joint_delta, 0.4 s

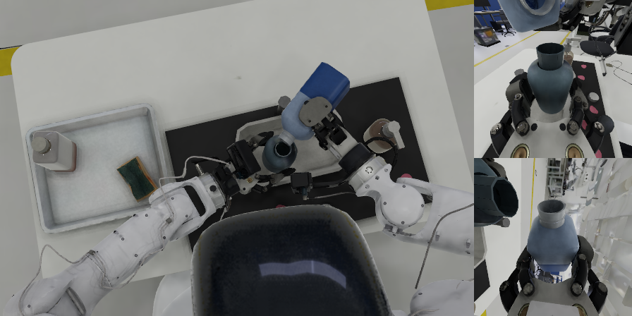R joints -54 -17 8 -123 -137 21 31, 391 -152 266, 84 53 -13, 6 14 99, 73. L joints 62 -65 -20 -81 67 -11 20, 336 -99 154, 35 -93 -9, -94 -35 -1, 73. Camera 160 20 1348, 15 -2 -99, -16 -99 0

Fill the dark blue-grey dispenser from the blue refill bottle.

R497496490477340417590459 L500500500500500500500460
